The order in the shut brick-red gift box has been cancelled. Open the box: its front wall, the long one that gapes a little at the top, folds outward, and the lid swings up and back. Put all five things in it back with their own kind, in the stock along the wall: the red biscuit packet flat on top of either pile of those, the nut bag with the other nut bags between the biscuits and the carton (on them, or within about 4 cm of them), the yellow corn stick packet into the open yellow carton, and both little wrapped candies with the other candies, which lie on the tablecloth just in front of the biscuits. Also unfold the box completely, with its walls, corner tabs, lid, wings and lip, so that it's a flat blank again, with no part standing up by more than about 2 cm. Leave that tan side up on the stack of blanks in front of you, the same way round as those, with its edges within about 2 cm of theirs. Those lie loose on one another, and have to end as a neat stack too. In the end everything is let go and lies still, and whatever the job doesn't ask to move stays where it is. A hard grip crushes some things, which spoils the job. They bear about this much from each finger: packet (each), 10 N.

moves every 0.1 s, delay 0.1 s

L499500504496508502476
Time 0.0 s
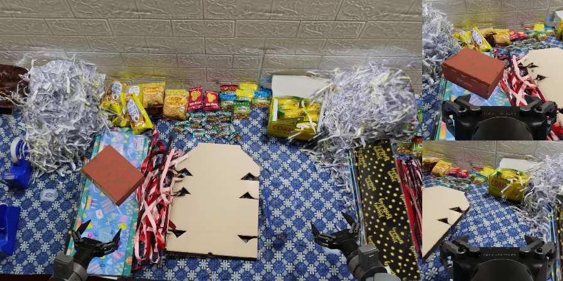C564 R586774318478560577595497530102e583735172 L415773312520557580597502475102e415726166

L498499507493516503476
L494498510492518504460
L493500509491517504472e430469535
L493499510491518504460e432461540
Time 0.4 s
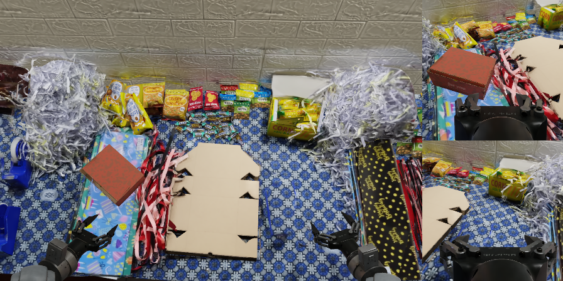C564 R586774318478560577595497530102e583735172 L416773315534565568589502454066e397721176

L492502508491518505471
L491501509491519507473
L492501510491522508486e453460556
L491499513492524510493e458458562
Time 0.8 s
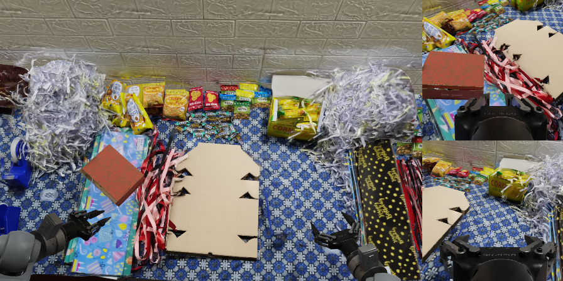C564 R586774318478560577595497530102e583735172 L414772318545576548572501430026e374708195

L490500512492524511500
L491499513493525511500
L491500514493525511500
L490499515495525513500
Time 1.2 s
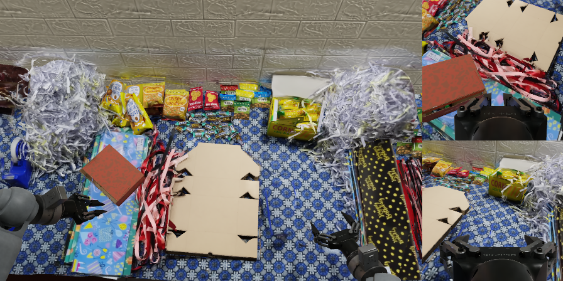C564 R586774318478560577595497530102e583735172 L412771323545586522540502408023e361693222

L491499515497525514500
L493498514497525513500
L493499513497525513500
L492499514500525513500
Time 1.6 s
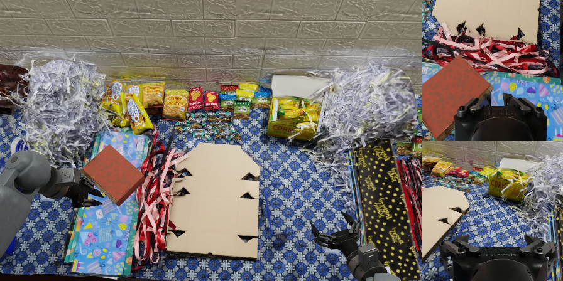C564 R586774318478560577595497530102e583735172 L409770330532595503503502400023e360684244

L493499513502525513500
L494499512503526513500
L496499512503526512500
L498506509502524511500
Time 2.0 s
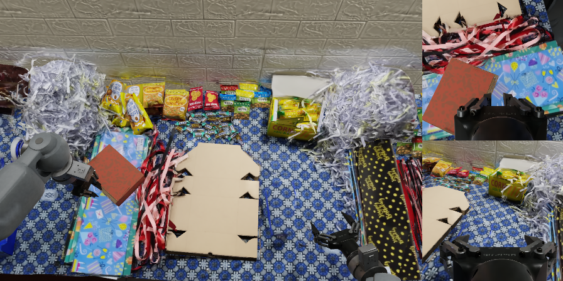C564 R586774318478560577595497530102e583735172 L406770336512599498465502406023e362678258

L497514506501521511500
L499523501499517509500e508487521
L500528497498514507500e509487521
L498516497499508505500
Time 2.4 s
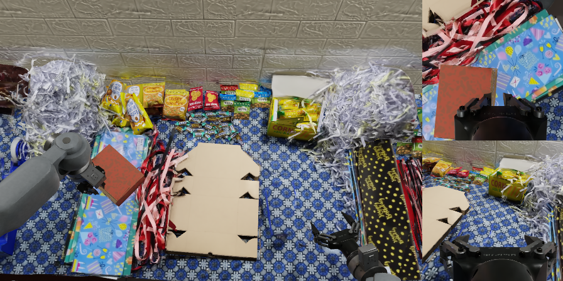C564 R586774318478560577595497530102e583735172 L405776339498600498440497420023e365675266

L500505498
hold
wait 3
L499510499
L498521499
